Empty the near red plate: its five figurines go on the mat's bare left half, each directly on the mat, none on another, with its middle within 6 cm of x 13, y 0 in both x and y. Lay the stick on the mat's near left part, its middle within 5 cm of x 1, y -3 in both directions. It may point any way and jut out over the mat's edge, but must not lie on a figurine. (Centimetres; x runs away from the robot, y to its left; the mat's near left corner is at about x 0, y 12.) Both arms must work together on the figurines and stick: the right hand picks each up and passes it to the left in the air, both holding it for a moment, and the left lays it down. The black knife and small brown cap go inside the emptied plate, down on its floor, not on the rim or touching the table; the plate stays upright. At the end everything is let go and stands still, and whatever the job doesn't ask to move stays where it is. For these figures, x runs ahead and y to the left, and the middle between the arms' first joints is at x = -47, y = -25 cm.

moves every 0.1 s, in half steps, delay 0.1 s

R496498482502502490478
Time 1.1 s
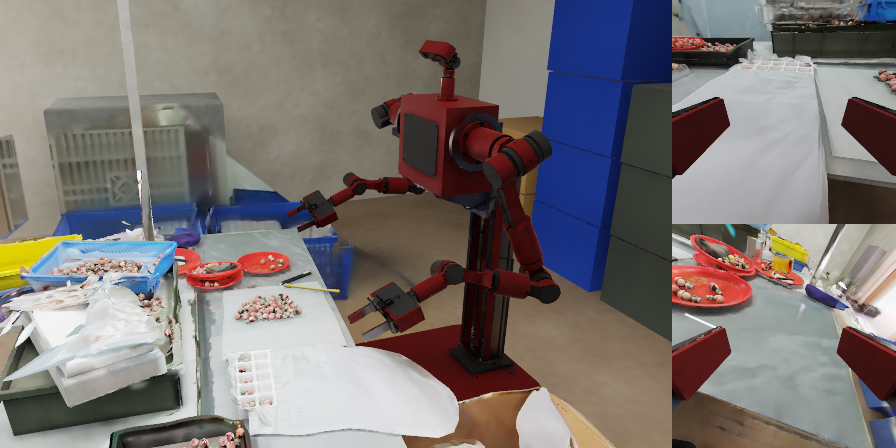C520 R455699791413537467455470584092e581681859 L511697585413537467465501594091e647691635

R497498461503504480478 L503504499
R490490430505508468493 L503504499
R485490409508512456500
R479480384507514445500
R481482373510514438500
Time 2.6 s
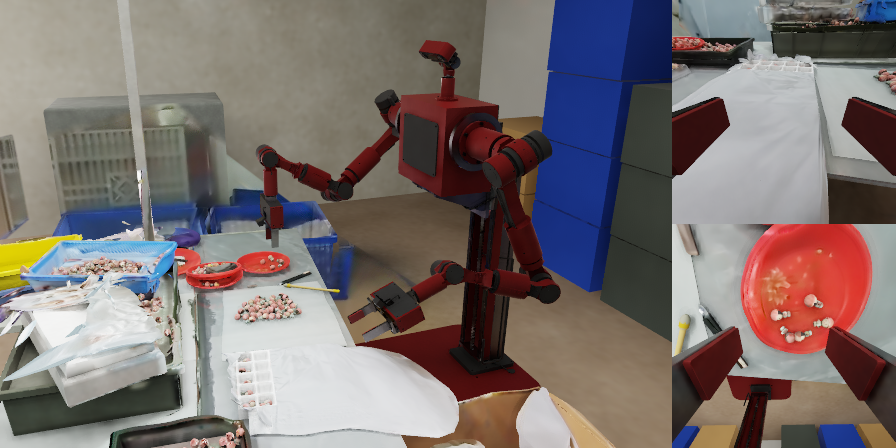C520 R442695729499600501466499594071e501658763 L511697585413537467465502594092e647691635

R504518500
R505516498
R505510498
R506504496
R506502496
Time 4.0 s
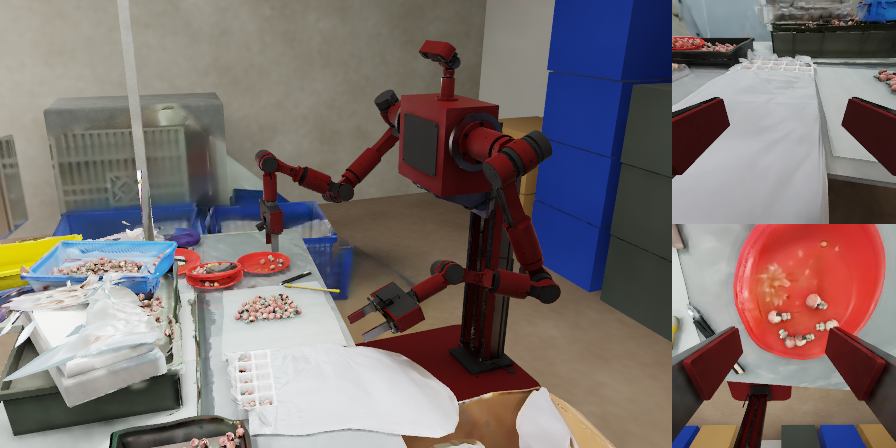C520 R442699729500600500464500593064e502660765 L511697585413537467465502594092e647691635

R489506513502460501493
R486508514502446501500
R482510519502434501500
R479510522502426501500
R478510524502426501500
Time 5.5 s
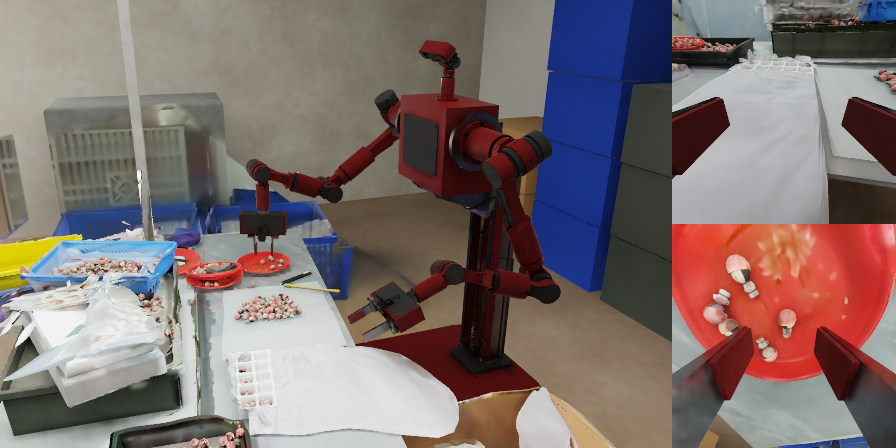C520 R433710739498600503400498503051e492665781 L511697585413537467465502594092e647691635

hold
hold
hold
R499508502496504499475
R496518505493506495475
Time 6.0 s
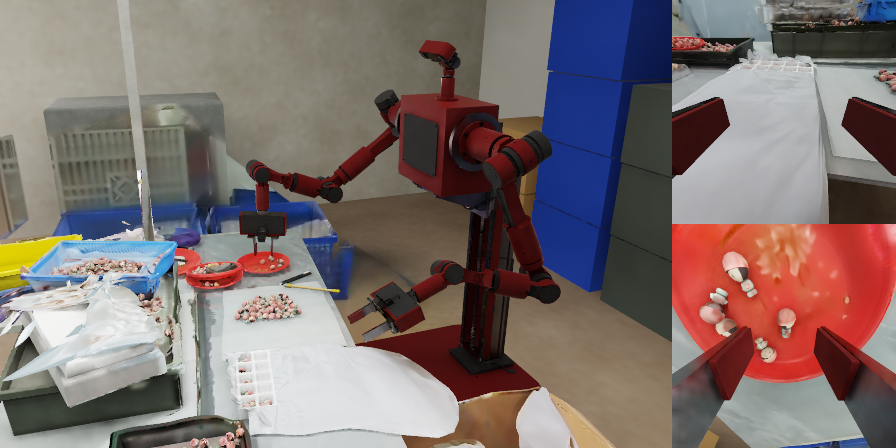C520 R433711739498600502400498503043e492665782 L511697585413537467465502594092e647691635

R497522508497504497491
R498520506
R499520504
R499520504
R498518506
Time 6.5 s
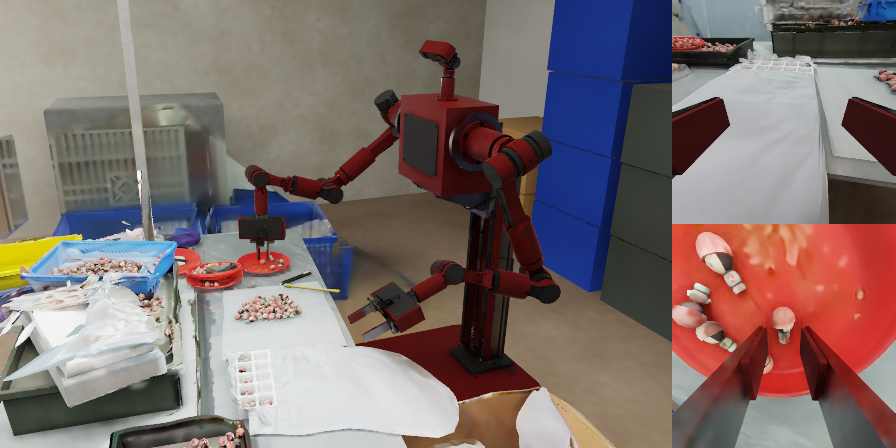C520 R432716741500600500400500505027e493666783 L511697585413537467465502594092e647691635

R499514504
R501506503
hold
hold
hold
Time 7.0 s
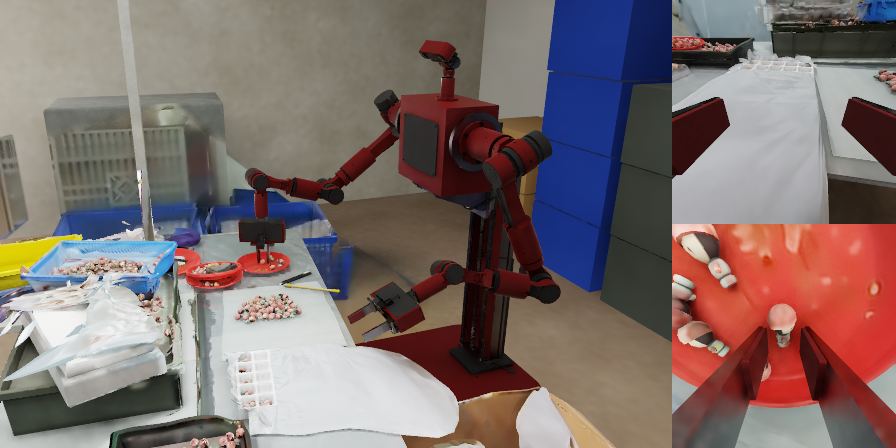C520 R432718741500600501400500506027e494667784 L511697585413537467465502594092e647691635

R500500500500500500474
R500500500500500500474
R500500500500500500494
R500500500500500500494
R500500500500500500494
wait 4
R500492500 L491500518500506500460
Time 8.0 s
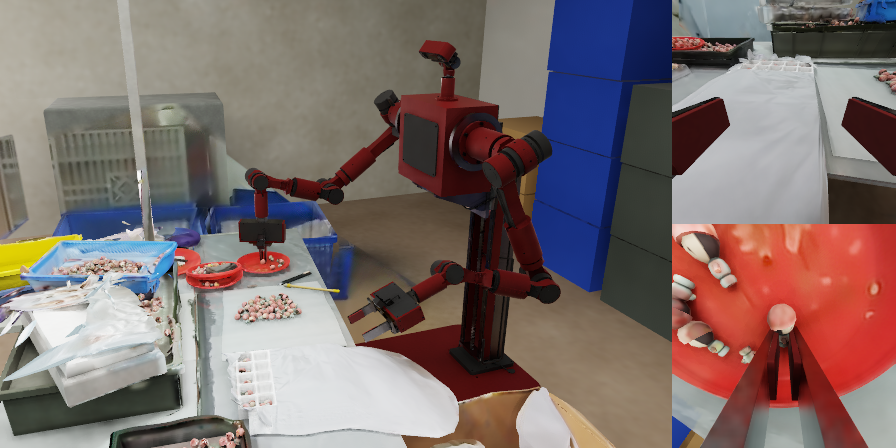C520 R432718741500600501400500506007e493667784 L511697585413537467465502594092e647691634

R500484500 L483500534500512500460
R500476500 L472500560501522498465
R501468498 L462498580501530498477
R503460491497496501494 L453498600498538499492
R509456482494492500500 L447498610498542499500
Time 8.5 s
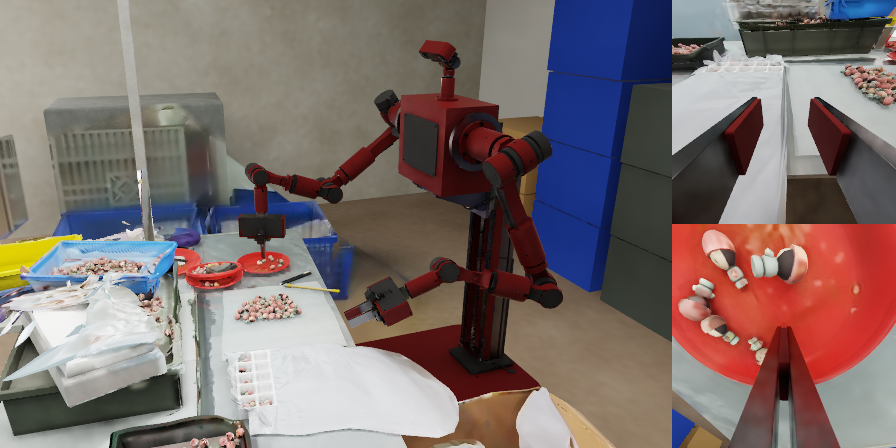C520 R432713741500600500400499505000e492666783 L504697600409538484483501599035e646691626

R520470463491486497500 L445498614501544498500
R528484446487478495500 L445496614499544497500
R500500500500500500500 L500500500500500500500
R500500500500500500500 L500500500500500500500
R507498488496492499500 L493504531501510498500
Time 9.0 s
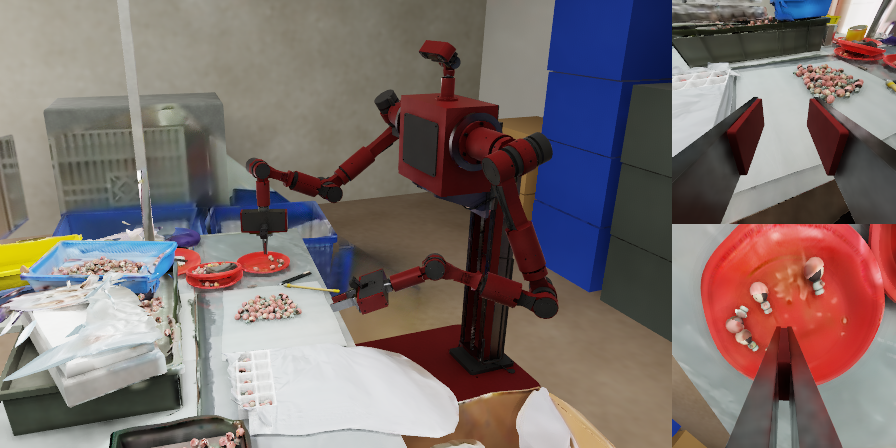C520 R435707735501600495400501497000e492665781 L495697619408539507508501600034e639690611

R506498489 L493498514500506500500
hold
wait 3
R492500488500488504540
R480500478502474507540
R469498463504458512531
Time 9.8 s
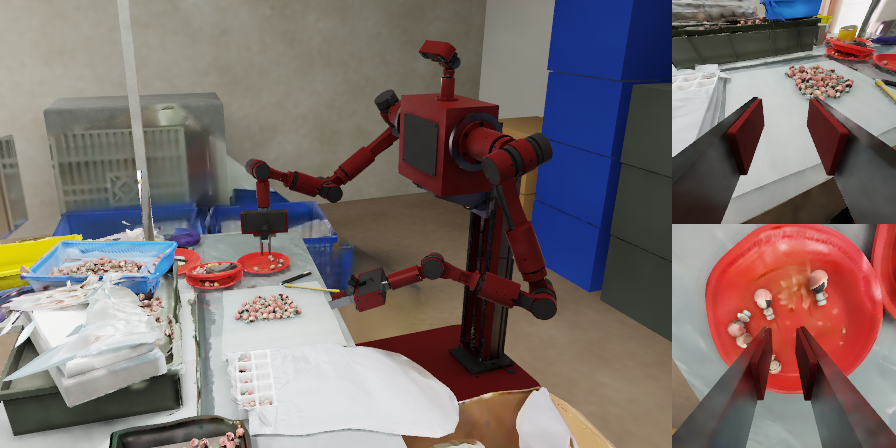C520 R435708732501600494401500488030e492664780 L494696622408539510512501599034e637690609

R462496454505446517510
R467496458503454514500
R474498467503464510500
R486508486500480504500
R494518500
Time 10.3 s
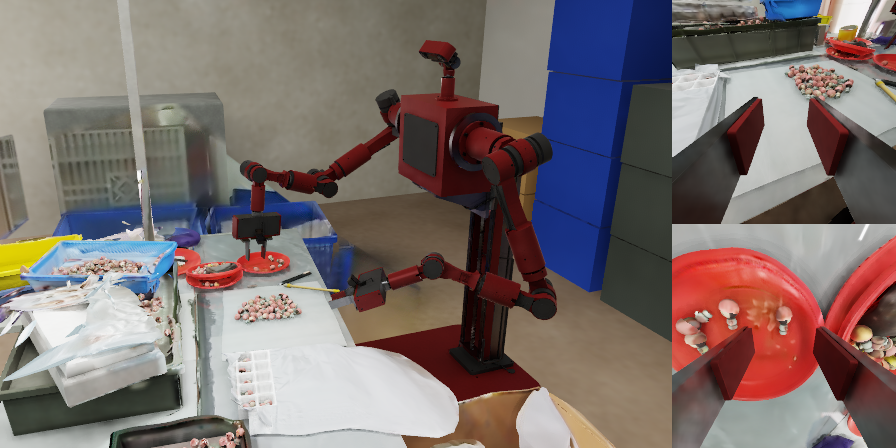C520 R427707723492600496414491451050e488658777 L494696622408539510512501599034e637690609

R499518504
R499512504
R499506502e509504493
Re510502491
hold
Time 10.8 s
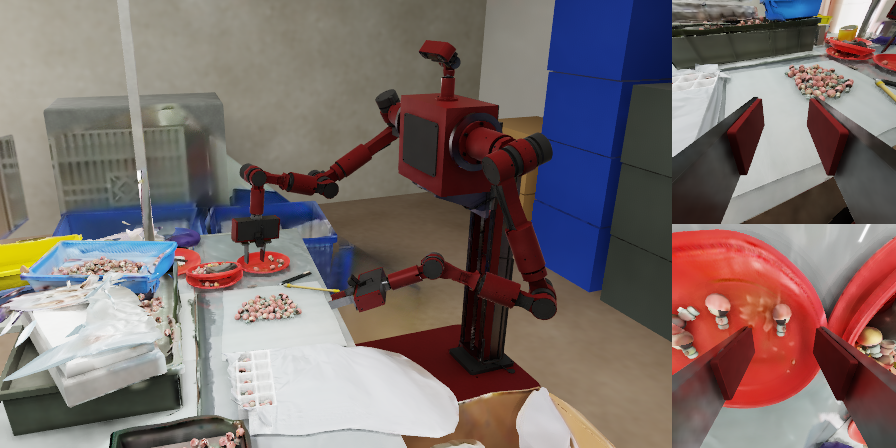C520 R426710724492600496414491450050e488659777 L494697622409539510512501599034e637690609

hold
hold
R500508500499506502469
R497516501499512502469
R499520504500506500490
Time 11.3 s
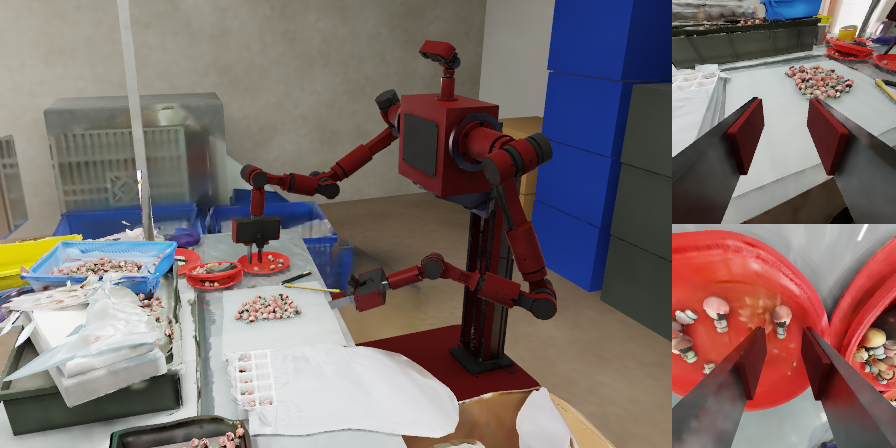C520 R426712724491599496413490452026e489659777 L494697622409539510512501599034e637690609

R499522504
R499522504
R498520506
R499516504
R499512502
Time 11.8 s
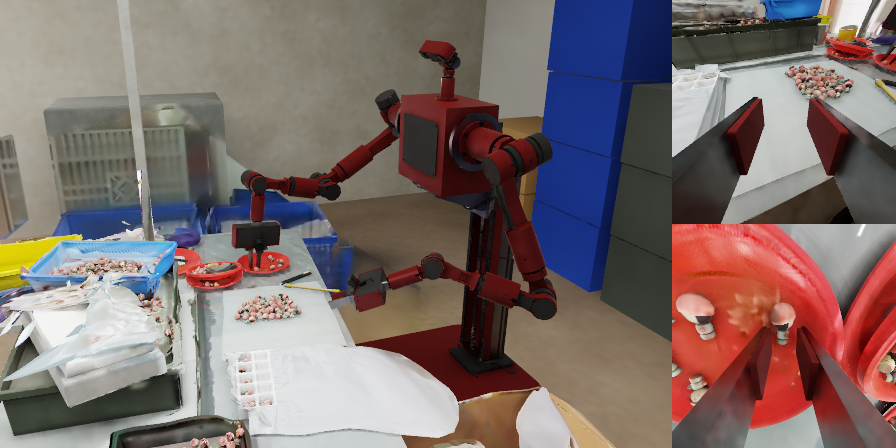C520 R426717725491599496412490454021e490661778 L494697622409539510512501599034e637690609

R501506503
hold
hold
hold
R498500499500500500480
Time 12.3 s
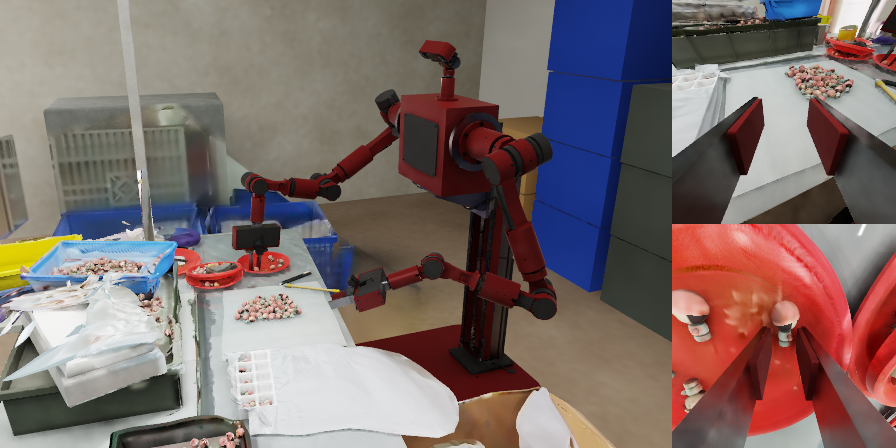C520 R426718725491599496412490454021e490661778 L494697622409539510512501599034e637690609

R500500500500500500480
R500500500500500500493
R500500500500500500493
R500500500500500500493
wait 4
R500490500 L491500518500506500500
R500480500 L483500534498514499500
R503468499 L472498560498524499500
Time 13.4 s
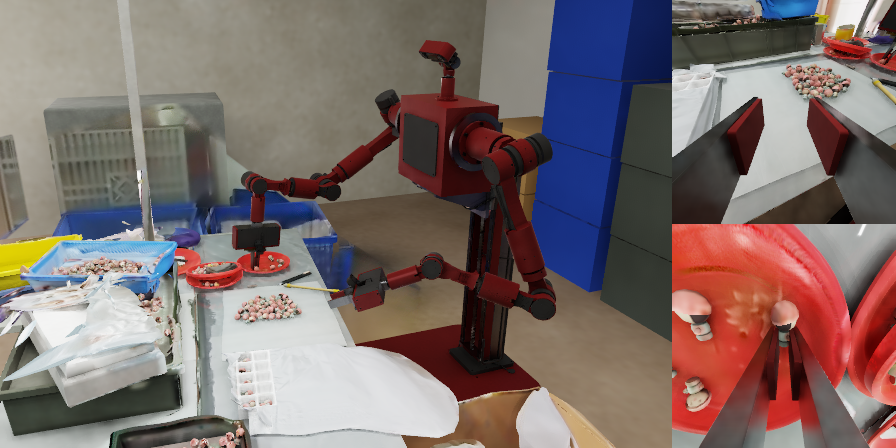C520 R426717725491599496412490454008e490661778 L493697625409539513515501599034e635690606

R506456496 L462496580500530500500
R520458482493498495493 L453496598501536498500
R536460466489496490493 L447496610499542497500
R551476453486494486493 L444494611498544499500
R559490445483492483493 L447494615500542500500
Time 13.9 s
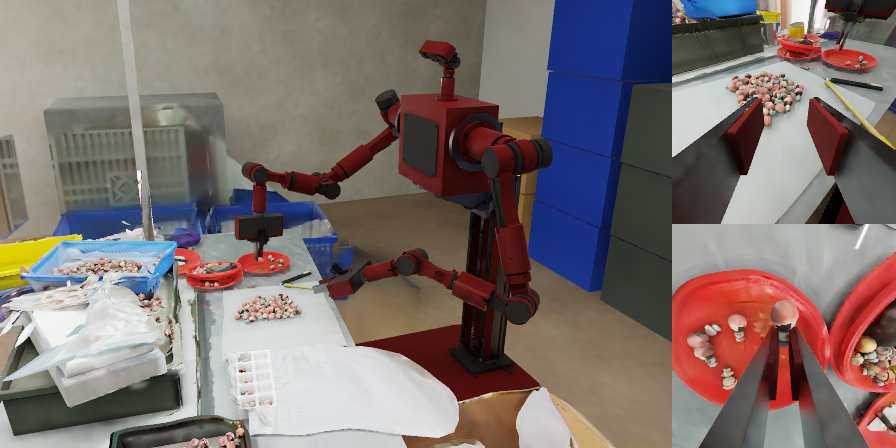C520 R431707720496599490412492453007e490659776 L482697650419541542546501589034e613684591

R562494442483492483493 L447492610500542500500
R563492440481492482493 L445492610500542500500
R561494446483492483493 L451492593498536499500
R554494452487492484493 L459492581499532497500e390448509
R546496457488494487493 L468492565500524500500e421470524
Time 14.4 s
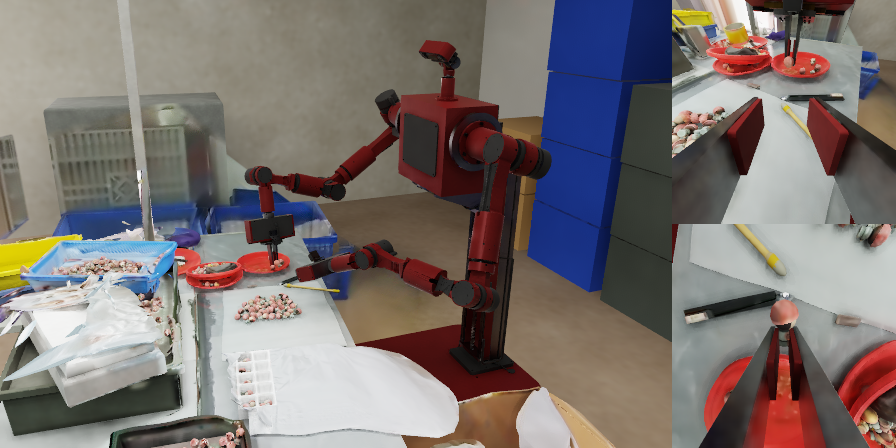C520 R447705705512596475415497447007e495660771 L469697677440543568575501566034e579670581

R539496463487494489493 L477490551503516497500
R534496470491496490493 L481502534501510498500
R529496474492496493493 L483504522e496526541
R520498482493498495493 L491506514e515544550
R513500488497498497493 L495508513
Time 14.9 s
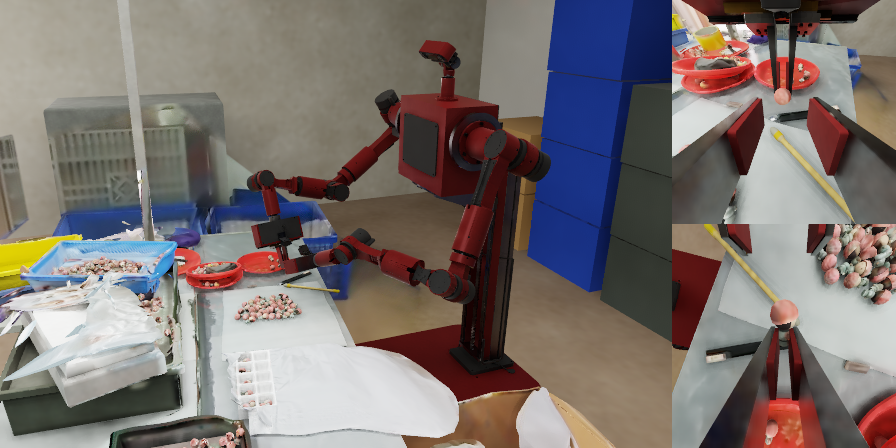C520 R456704697522592467418500443007e498660768 L464697688448543574582501557034e567666588

R507500494e508496490 L497504508
Le505508508
Le506508507
hold
hold
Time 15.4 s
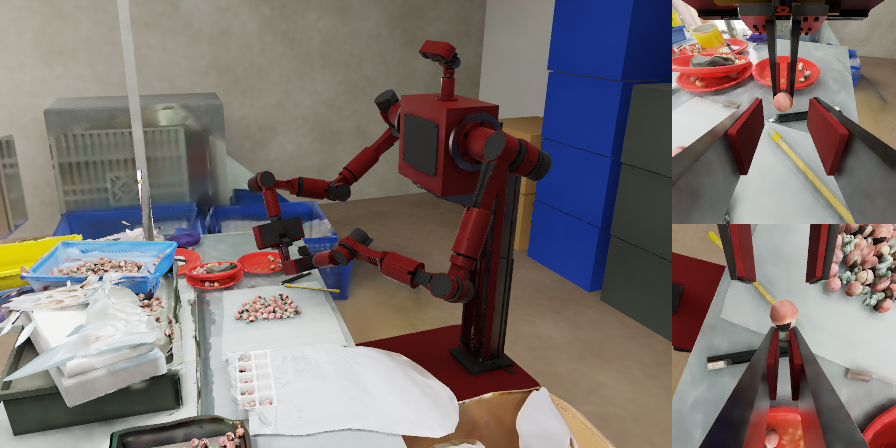C520 R457704696524591466418500443007e499660766 L463698688448543574582500557034e568670592

hold
L493500506
L488502515
L487506519e502524546
L487508519e507530551
L492510516
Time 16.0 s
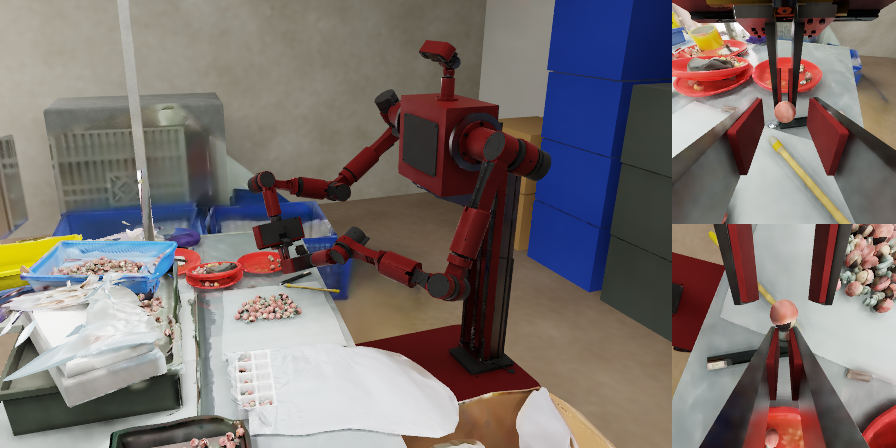C520 R457704696524591466418500443007e499660766 L461699691448543574582500557034e567672597

L493504512
L496502505
Le507510511
Le507508511
hold
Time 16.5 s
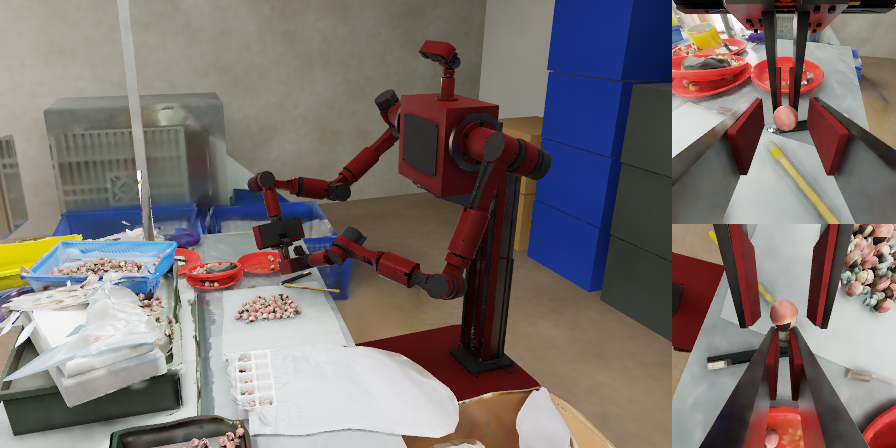C520 R457704696524591466418500443007e499660766 L460700693448543574582500557034e567674602

hold
hold
L500500500500500500475
L500500500500500500475
L500500500500500500492
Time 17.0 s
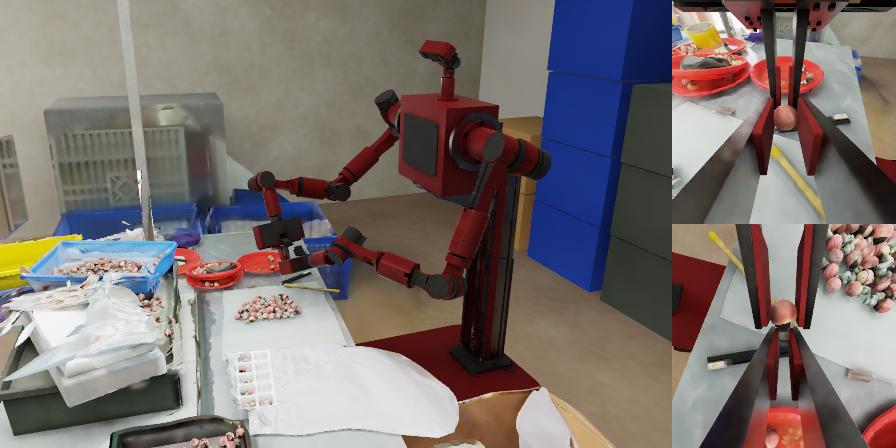C520 R458704696524591466418500443007e499660766 L460700693448543574582500557017e568675602

L500500500500500500493
L500500500500500500493
L500500500500500500493
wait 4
R500500500498500499540
R500500500500500500540
R500500500500500500524
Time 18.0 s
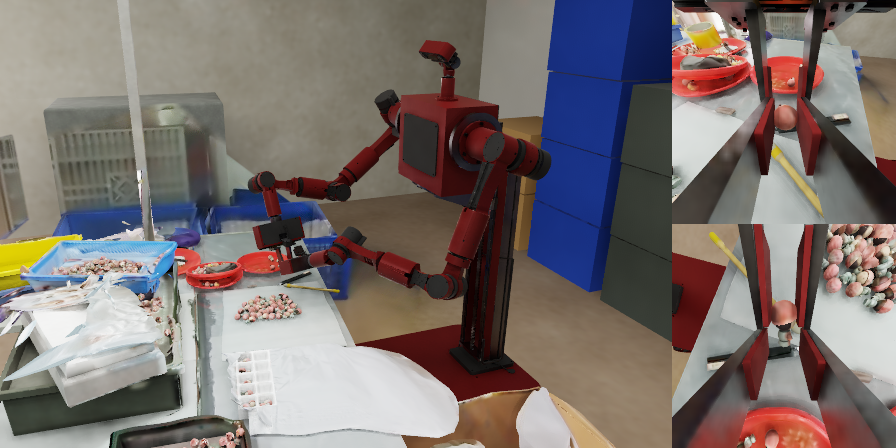C520 R458704696524591466418500442036e499660766 L460700693448543574582500557016e568675602

hold
hold
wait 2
R496498505 L508494484
R491496512 L516488468500498500490
R485496522502502501500 L515490435500494500490
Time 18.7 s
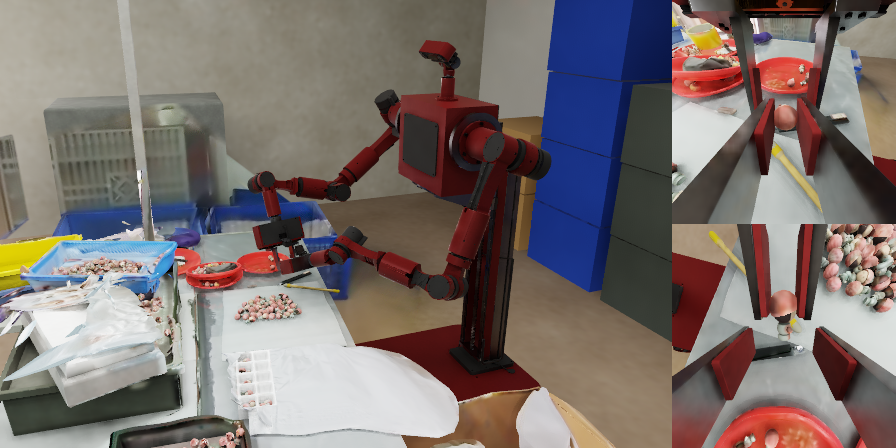C520 R457704696524591466418500443049e499660767 L461699691448542574582500557016e569675600

R481496527 L514492411500492500490
R478496537508504503500 L504500386500486500490e548500452
R475498546514508507500 L493506374500482500490e549500454
R469502555521512512500 L493510369500482500490
R469504561525516513500 L492510371498482499490
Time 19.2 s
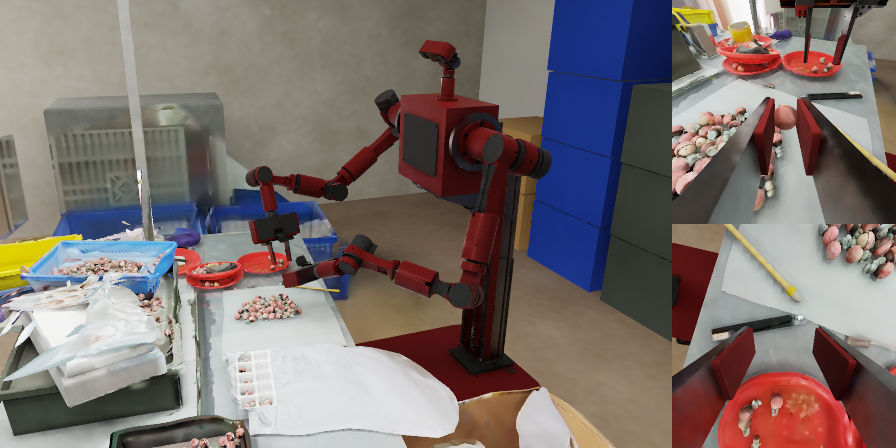C520 R451703706519594472416501447049e497661770 L462698664440542568575500566016e580674588

R469504561525516513500 L491510369498482499490
R470504559525514513500 L491508369500482500490
R474502554523512513500 L490508371500482500490
R476502549521512512500 L491508373500482500490
R480508537516510510500 L489524396500486500490
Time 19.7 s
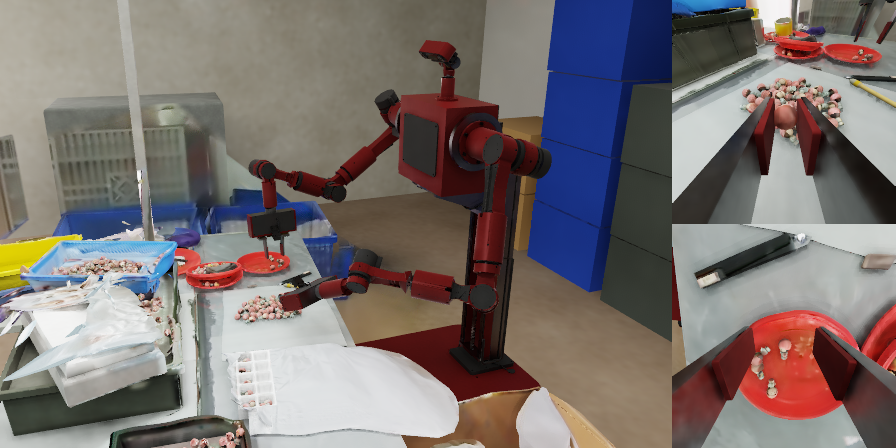C520 R444704721504600492409501459049e495662773 L459700630430542557563501577016e588670576

R484514531511506506500 L489540421500490500490
R489516524508504503500 L487544459503492499490e497514520
R492518516506504502500 L486546491e490522533
R497520509 L492536504
R497522508 L497526501
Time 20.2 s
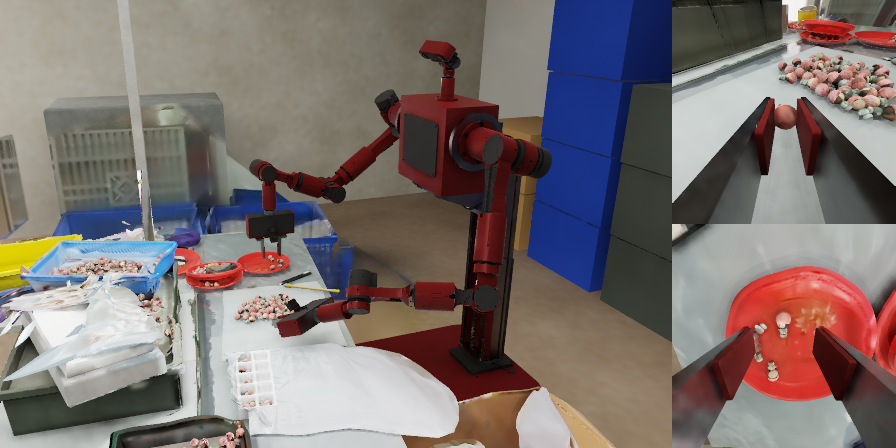C520 R441707727500600501407500463049e495663775 L456710616426542552557501582016e589670577

R498518506 L500518500
R499514504 L500514500
R499508502 L500506500
hold
hold
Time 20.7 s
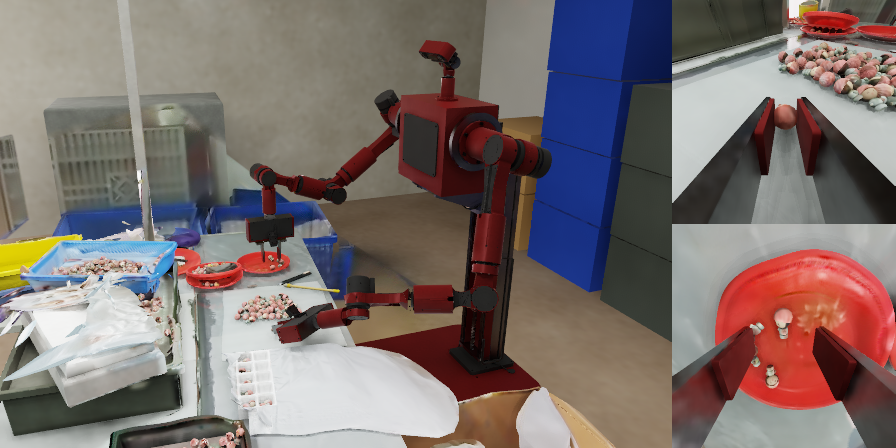C520 R440711728500600501407500464049e496664776 L456714616426542552557501582016e589672579

hold
R499508502500496500470 L500500500500500500514
R499514504500490500470 L500500500500500500514
R498520506500494500490 L500500500500500500505
R498522506
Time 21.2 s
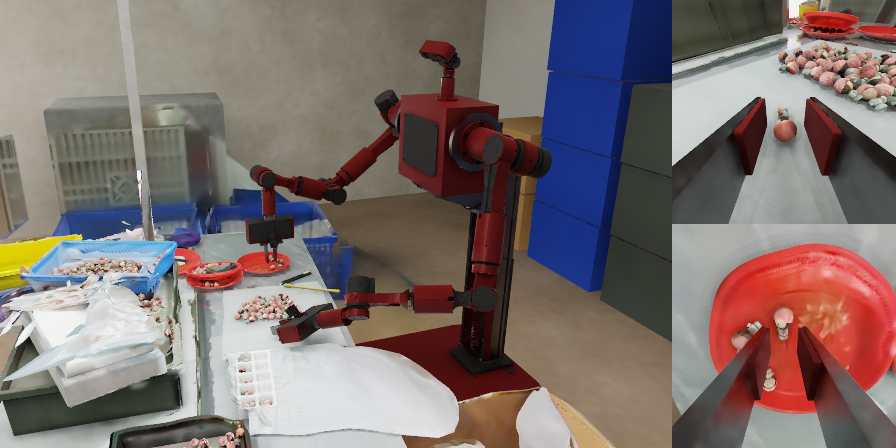C520 R440713729500600501408500460022e496665777 L456714616426542552557501582030e589672579

R498520506 L509490493
R498520506 L519478488
R499518504 L520458486
R501514503 L517442487
R499506502 L512450492
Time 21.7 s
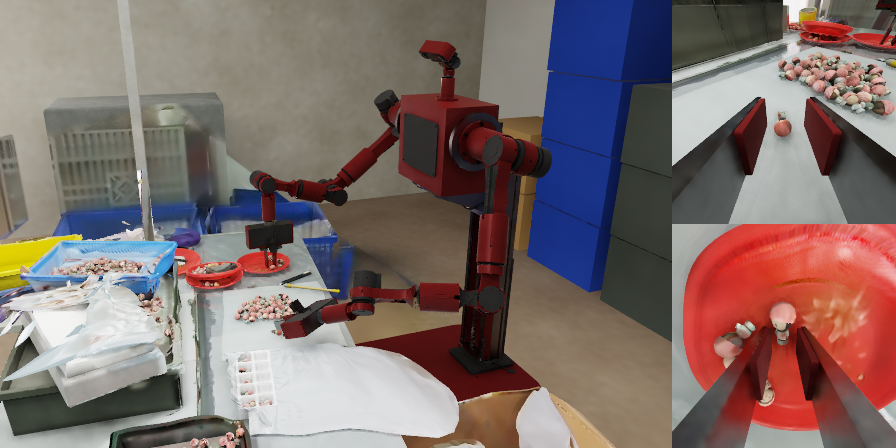C520 R439718730500600501408500460020e496667778 L459707614426542552557499582030e592670575

L506466496
L503482499
L501496498
hold
hold
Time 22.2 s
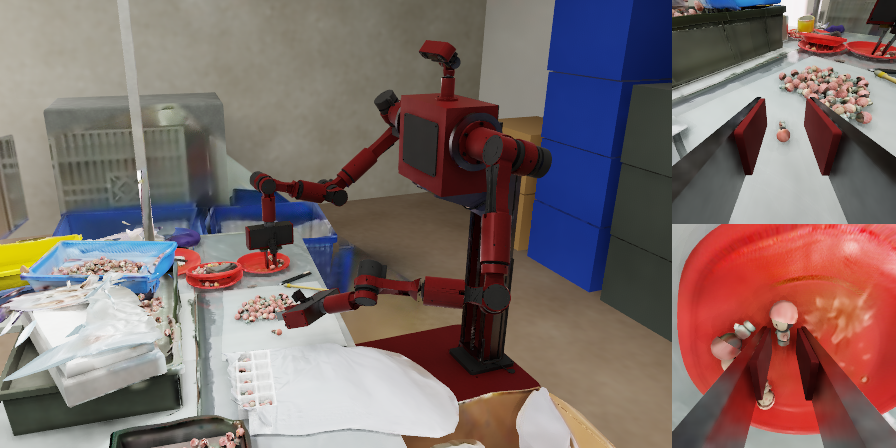C520 R440718730500600501408500460020e497667779 L460701613426542552557500582030e594668572

R500500500500500500480
R500500500500500500480
R500500500500500500493
R500500500500500500493
R500500500500500500493
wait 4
R500490500 L501498520500502500500
R501482498 L503498539500506500500
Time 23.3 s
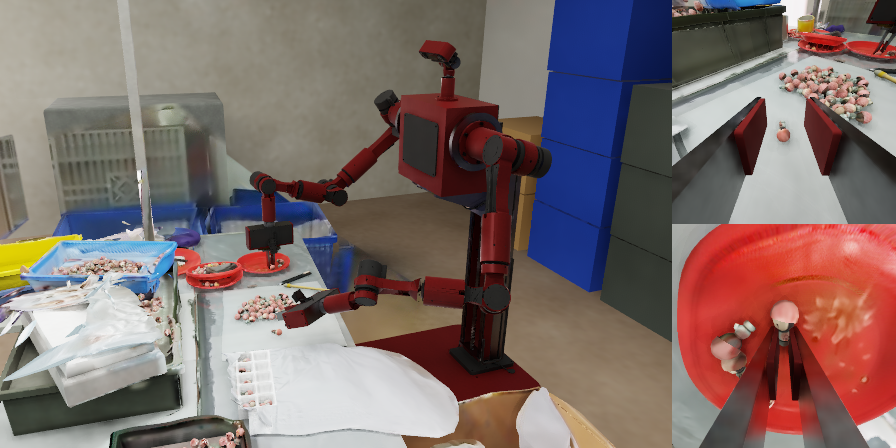C520 R439718730500600501408500460007e496667779 L460701614426542552557500582030e594668572

R501470498 L504496570500510500500
R503460499 L506492594500512500500
R509456480492496497494 L506490615500516500500
R518458464488494493493 L506490628500518500500
R529472445483492489494 L505488632499518502500
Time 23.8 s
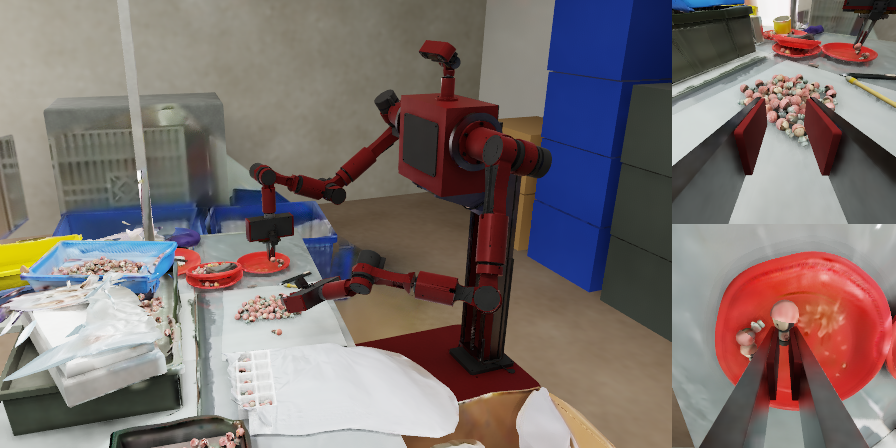C520 R441709728501600498409500459007e495665777 L462700637432543560566499575030e589671578

R536486432479490488494 L507490631499518502500
R537492428479488488494 L507490631500518500500
R537492428479488488494 L505488630500518500500e459522566
R532492435481490489494 L504488610500516500500e465518562
R530494441481492489494 L506492600500514500500
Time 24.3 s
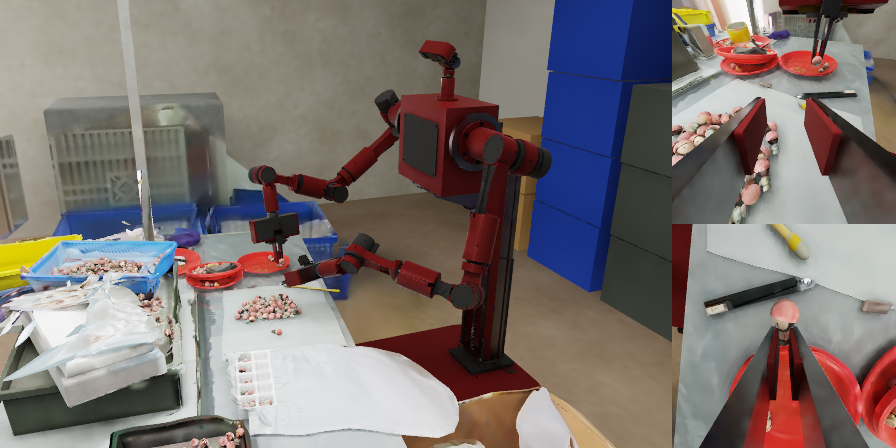C520 R450706710513597480414502450007e497662771 L464697671443543570578500563030e580676591

R528494448482492491494 L503492578500510500500
R525494456486494493494 L502494558500508500500
R519496465489494494494 L495502537
R516498469491494495494 L490508522
R510498478493498495494 L491508514
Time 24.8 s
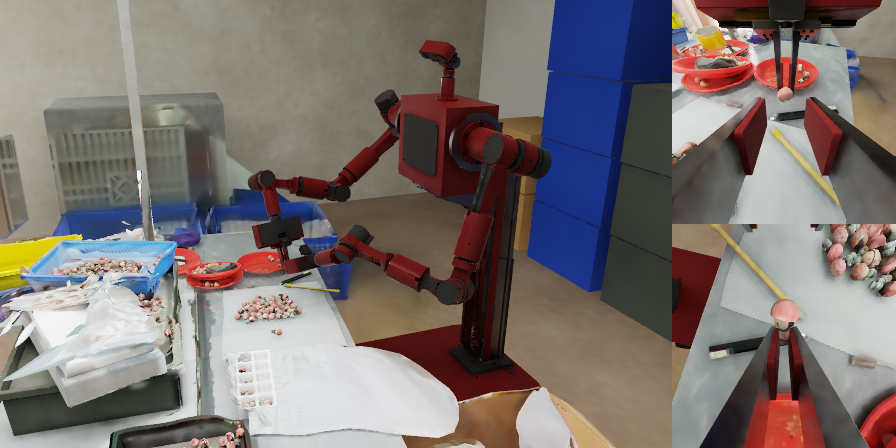C520 R456705698522592468417501444007e499661768 L464697687448543574582500557030e574677600

R507498486494498498494 L494504511
R505498493 L496502505
hold
hold
hold
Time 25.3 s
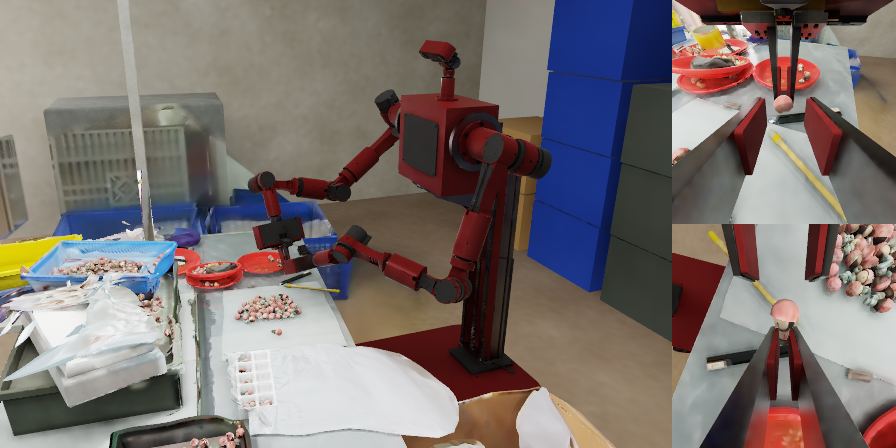C520 R458704696524591466418500443007e499660767 L463697688448543574582500557030e572677602

L495504507
L489510513
L487510517
L487508519
L490506516
L492504510
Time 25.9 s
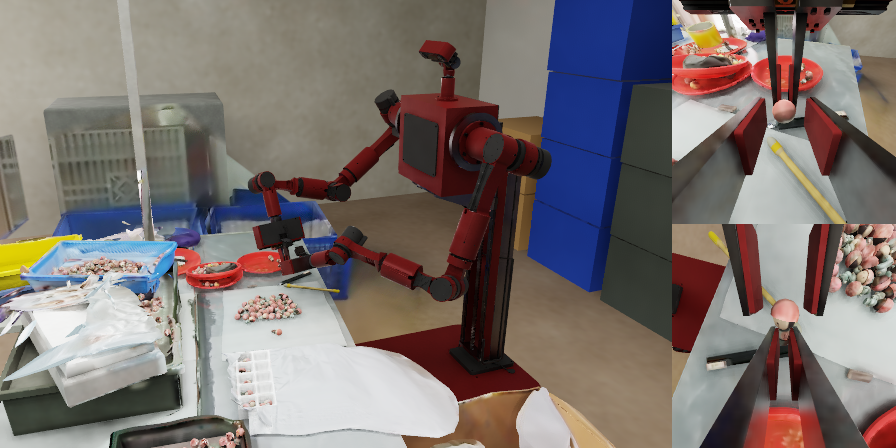C520 R458704696524591466418500443007e499660767 L460700692448543574582500557030e570677605

L496502505
hold
hold
hold
L500500500500500500479
